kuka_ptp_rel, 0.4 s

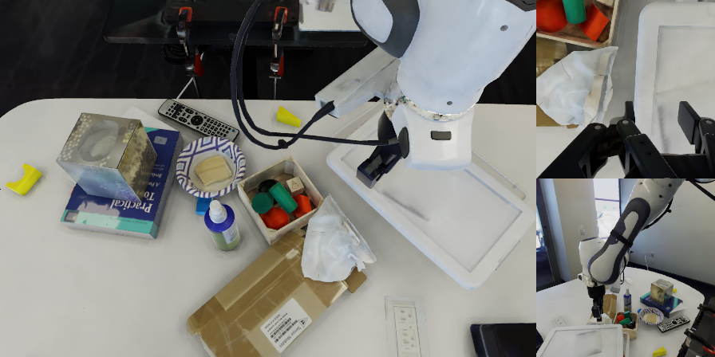R joints 22 35 2 -114 -3 148 -18, 550 247 190, -2 -1 -100, -67 74 0, 45. Camera 810 64 687, -45 0 -89, 1 100 0

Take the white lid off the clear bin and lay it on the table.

PTP_REL {A1 -0.05, A2 2.73, A3 -0.04, A4 0.69, A5 0.05, A6 2.30, A7 0.19}
GRIP(44.5)
